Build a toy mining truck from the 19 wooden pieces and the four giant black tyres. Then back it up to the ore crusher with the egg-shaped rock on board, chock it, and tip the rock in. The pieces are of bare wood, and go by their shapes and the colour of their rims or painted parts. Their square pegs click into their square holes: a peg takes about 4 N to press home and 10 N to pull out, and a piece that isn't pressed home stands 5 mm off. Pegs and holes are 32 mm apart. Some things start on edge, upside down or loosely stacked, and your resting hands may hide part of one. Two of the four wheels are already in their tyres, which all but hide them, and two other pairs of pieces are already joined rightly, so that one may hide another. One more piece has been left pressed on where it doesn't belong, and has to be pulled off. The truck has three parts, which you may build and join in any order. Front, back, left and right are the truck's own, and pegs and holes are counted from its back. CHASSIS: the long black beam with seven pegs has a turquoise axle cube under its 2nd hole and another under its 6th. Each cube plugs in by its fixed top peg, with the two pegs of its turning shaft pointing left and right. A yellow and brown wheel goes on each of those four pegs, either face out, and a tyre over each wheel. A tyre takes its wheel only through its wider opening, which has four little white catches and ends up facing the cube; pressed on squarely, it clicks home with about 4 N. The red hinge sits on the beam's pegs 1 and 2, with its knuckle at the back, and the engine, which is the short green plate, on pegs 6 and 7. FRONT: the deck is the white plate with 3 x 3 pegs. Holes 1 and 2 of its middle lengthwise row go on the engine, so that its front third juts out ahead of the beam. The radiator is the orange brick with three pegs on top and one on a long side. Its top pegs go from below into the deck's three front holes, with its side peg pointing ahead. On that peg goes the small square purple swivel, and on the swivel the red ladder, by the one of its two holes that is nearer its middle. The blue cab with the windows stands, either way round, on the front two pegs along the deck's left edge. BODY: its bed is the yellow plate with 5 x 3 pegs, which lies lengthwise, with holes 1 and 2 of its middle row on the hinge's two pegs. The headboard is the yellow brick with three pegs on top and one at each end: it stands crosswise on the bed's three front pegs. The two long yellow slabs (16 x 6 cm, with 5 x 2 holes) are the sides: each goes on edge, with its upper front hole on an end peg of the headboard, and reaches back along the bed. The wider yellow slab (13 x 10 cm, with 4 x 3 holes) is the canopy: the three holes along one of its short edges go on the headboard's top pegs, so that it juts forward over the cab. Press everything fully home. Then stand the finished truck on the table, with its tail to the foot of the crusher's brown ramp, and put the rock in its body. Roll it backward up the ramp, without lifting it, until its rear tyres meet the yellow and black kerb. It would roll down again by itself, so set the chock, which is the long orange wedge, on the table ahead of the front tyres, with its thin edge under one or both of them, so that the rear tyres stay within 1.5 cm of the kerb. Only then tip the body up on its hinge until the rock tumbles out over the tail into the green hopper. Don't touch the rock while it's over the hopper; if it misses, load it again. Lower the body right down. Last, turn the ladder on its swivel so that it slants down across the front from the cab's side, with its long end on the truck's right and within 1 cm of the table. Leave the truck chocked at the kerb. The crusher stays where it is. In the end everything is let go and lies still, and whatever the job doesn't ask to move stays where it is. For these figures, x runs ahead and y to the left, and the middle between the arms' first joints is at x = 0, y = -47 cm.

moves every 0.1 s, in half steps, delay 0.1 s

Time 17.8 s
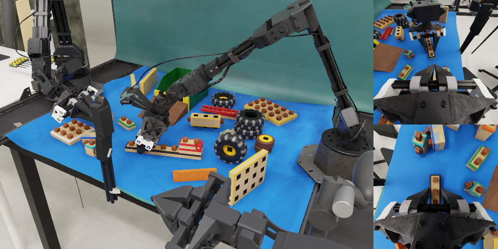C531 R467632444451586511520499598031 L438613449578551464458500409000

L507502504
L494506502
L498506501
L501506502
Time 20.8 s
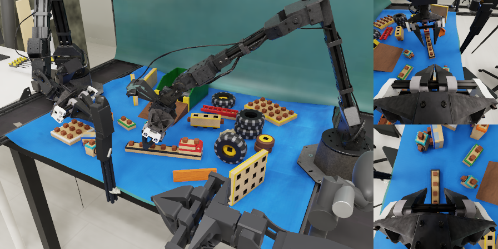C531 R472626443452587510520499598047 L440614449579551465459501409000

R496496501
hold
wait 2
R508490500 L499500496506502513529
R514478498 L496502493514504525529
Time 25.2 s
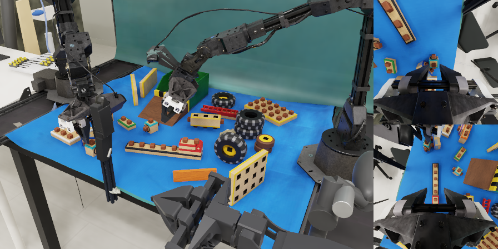C531 R486603440451587510520499598047 L435624439501600498445499416029

L495518512
L493518511
L493518511
L493516512
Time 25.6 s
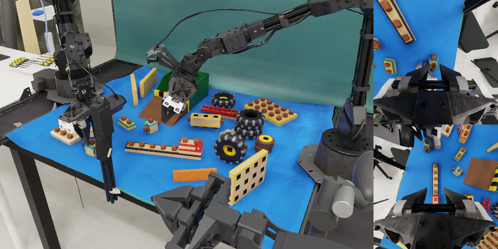C531 R486603440451587510520499598047 L435625439501600499445499416029

L496512507
L497506505
L499504504
hold
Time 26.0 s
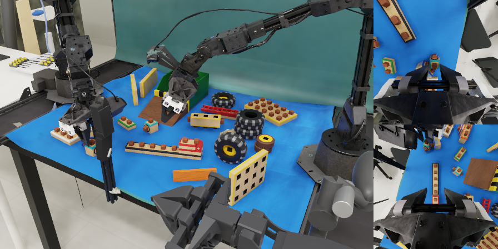C531 R486603440451587510520499598047 L434626440500600500446500416029

hold
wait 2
L498500501500500500471
L500500500500500500471
L500498500500500500485
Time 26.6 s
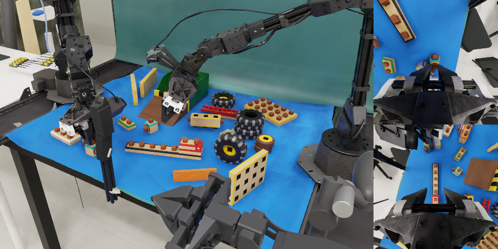C531 R486603440451587510520499598047 L434626440500600501446500416013

L499498498500500500488
L499498498500500500488
L499498498500500500488
hold
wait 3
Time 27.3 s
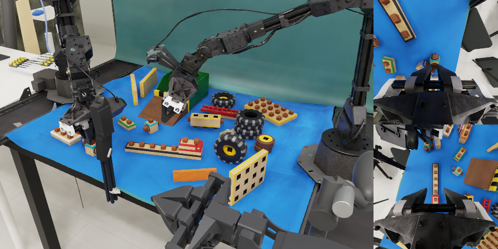C531 R486603440451587510520499598047 L434626440500600501446501416013

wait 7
L499470502
L497438503
L481412541498492499490
L467400579498484499490
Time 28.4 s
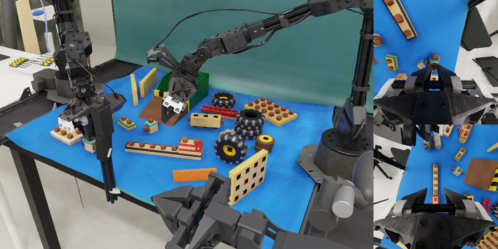C531 R486603440451587510520499598047 L433619442499600501448501415013

L466416617498468499490
L472432638500454500490
L492454648501438502490
L507468655501428502490
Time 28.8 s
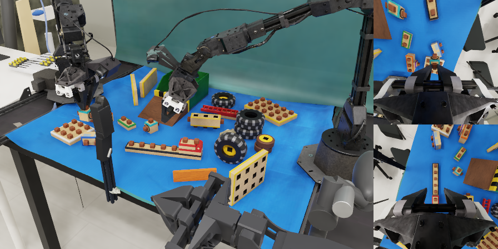C531 R486603440451587510520499598047 L428605463500600499472499404013

L523490654502418501490
L533504653502410501490
L552534637503404503490
L566554622503402503490
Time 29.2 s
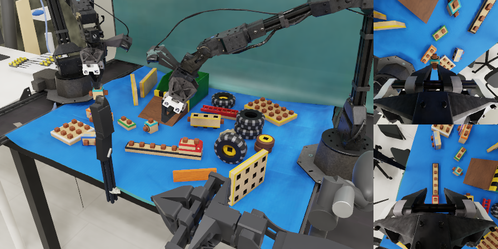C531 R486603440451587510520499598047 L435603488501600498527498404013

L579584575503416503490
L588604534503430503490
L563594500504460505490
L541572484503482503490
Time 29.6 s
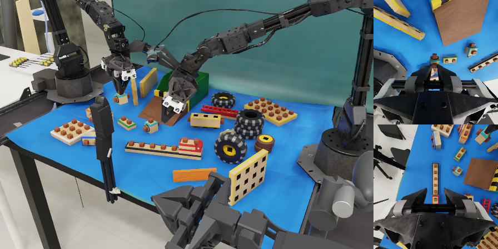C531 R486603440451587510520499598047 L449617496500600499567499426013

L521538485
L508518493
L499508498
L498506501
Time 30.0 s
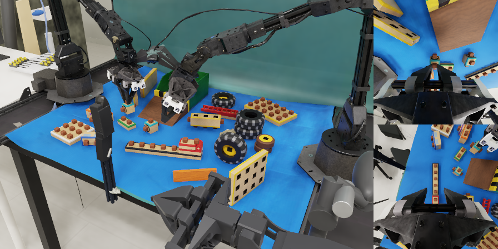C531 R486603440451587510520499598047 L452621494500600499569499428013

L498504501
L498504501
hold
hold
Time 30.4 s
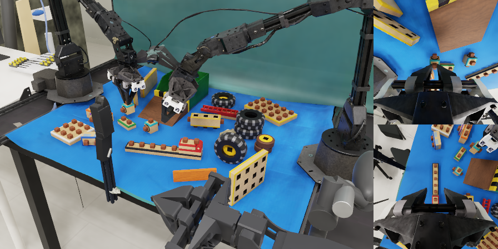C531 R486603440451587510520499598047 L452622494500600500569500427013

hold
hold
L498506501
L496512501501498502490
L494512502
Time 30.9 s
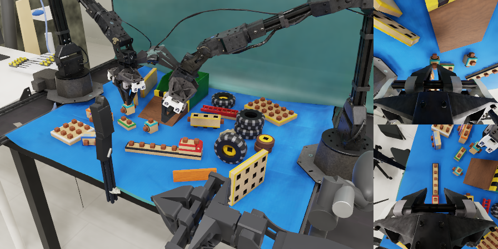C531 R486603440451587510520499598047 L452623494500600500568500427013

L494514502
L492516502
L490516503503498503490
L491514505
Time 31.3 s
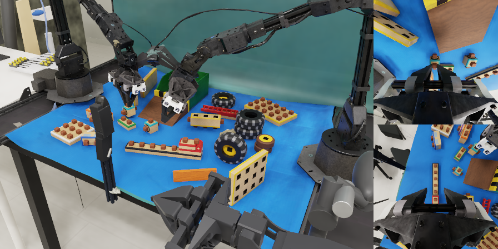C531 R486603440451587510520499598047 L452624494500600500569500428013

L491512505
L493510504
L493508504
L492508507
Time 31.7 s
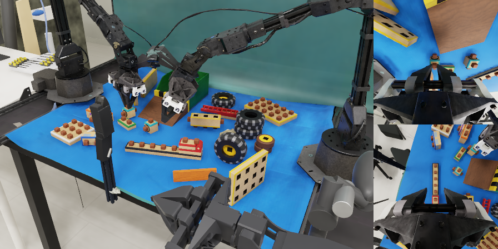C531 R486603440451587510520499598047 L452625493500600500569501428013

L492508507
L490508507
L493506504
L495504504
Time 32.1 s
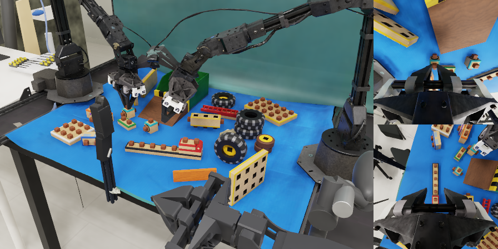C531 R486603440451587510520499598047 L451626494499600501569501428013

L495504504
L495504504
L497502503
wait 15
L500500500500500500518
L500500500500500500518
L500500500500500500513
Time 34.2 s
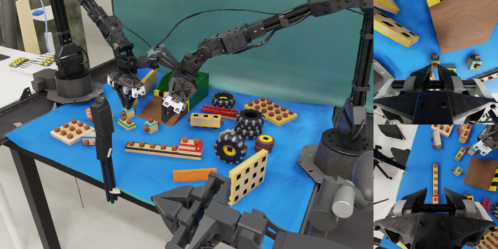C531 R486603440451587510520499598047 L451626494499600501569502428027

hold
hold
hold
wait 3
L500470500
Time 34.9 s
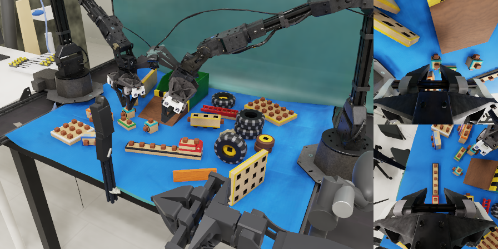C531 R486603440451587510520499598047 L451626494499600501569502428029

L501438498
L507442494
L508464493
L508482493
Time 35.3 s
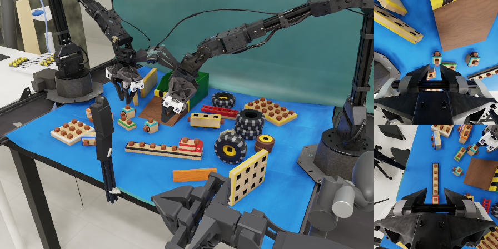C531 R486603440451587510520499598047 L450620495497600502569504428029

L508486493
L510488493
L510488493
L507490496
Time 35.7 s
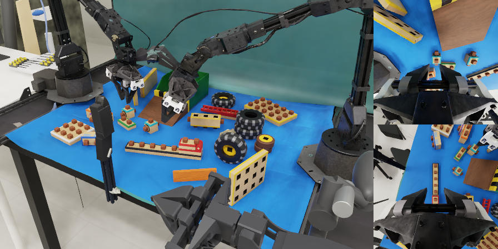C531 R486603440451587510520499598047 L451619494498600502569503428029

L503494497
hold
hold
hold
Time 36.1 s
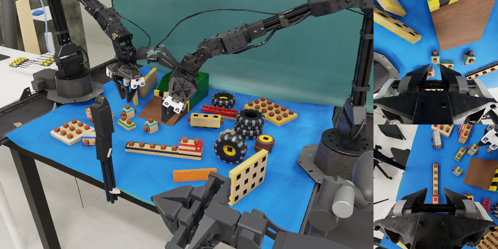C531 R486603440451587510520499598047 L451619494499600501569502428029

hold
L492492481507494496531
L487484464515486493532
L474486433526478490519
L466494416536472487500
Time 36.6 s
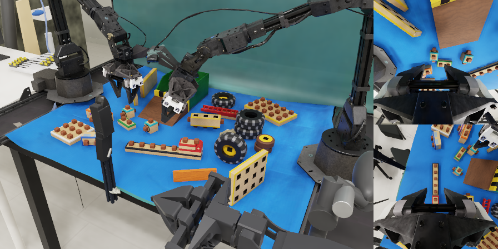C531 R486603440451587510520499598047 L449616488502600508577504437060

L456502394545466482500
L450510383551462481500
L448516376554458478500
L447520374556454477500
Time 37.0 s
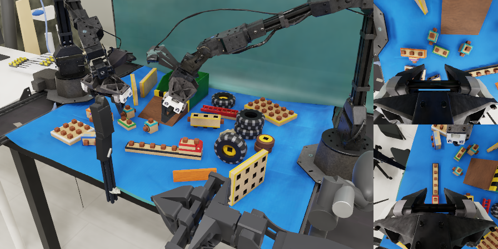C531 R486603440451587510520499598047 L441617467507593537592508462060

L447528374556454477500
L446532374556452479500
L458532408543464485500
L477518457525482493500
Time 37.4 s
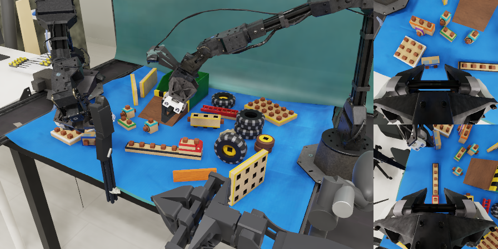C531 R486603440451587510520499598047 L432623445504575566600502492060

L494504487508494500500
hold
L503494503
L504494505
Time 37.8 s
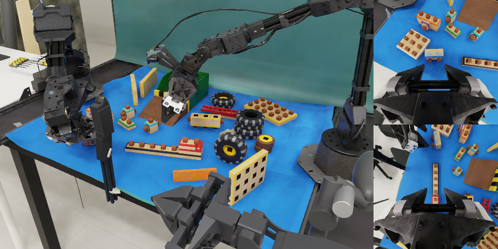C531 R486603440451587510520499598047 L431624443503573568600502494060

L504494505
L502496506
L503496503
L503496503
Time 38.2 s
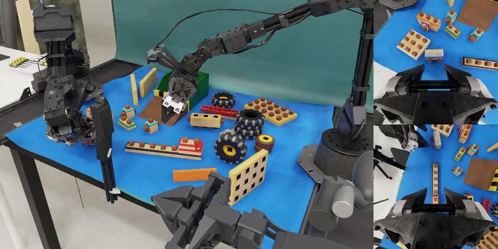C531 R486603440451587510520499598047 L431624443502573568600502494060

L501496502
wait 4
L499510504499500498500
L497520509499498496500
L498516507
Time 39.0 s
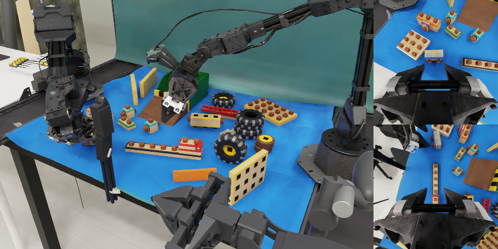C531 R486603440451587510520499598047 L431626444502573569600502495060

L498514507
L498514509
L498516509498498499500
L500510506
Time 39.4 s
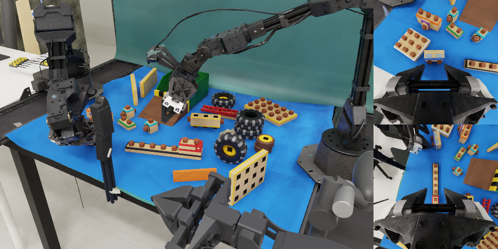C531 R486603440451587510520499598047 L431629446502573569600501495060

L500510506
L500510508
L501510510
L500508508
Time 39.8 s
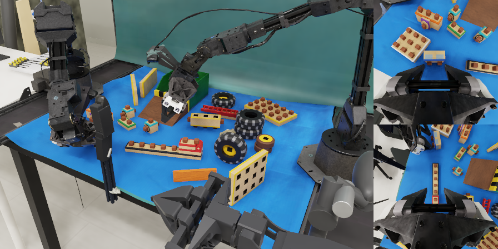C531 R486603440451587510520499598048 L431631447502573568600501496060

L500506506
L501504504
hold
hold
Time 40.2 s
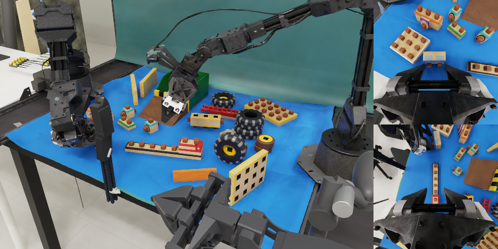C531 R486603440451587510520499598048 L431631448502573568600501496060

hold
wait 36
L499498498500500500460
L500500500502500499460
L500500500500500500460
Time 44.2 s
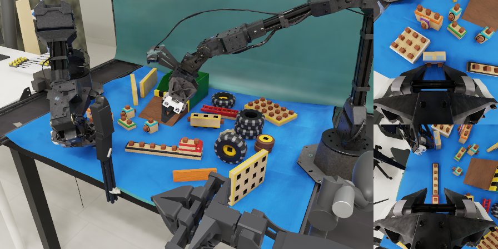C531 R486603440451587510520499598048 L431631448502573568600501496045

L500500500499500498460
L499500498499500498460
L500500500500500500460
hold
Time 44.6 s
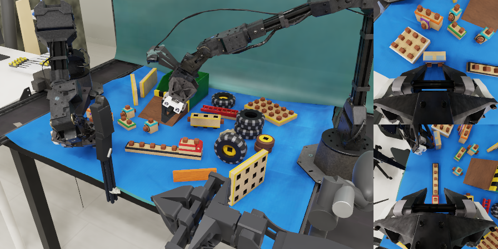C531 R486603440451587510520499598048 L431631448502574567600500496045

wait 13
L499468498482502501490
L499436498465502502490
L492426502457524525490
L486438510462548547490
L481460514467564558490
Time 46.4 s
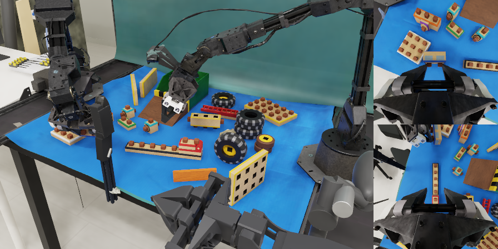C531 R486603440451587510520499598048 L430620448499587550597513480045

L477474515468568562490
L475484516469570564490
L475488516469570564490
L474490516471570563490
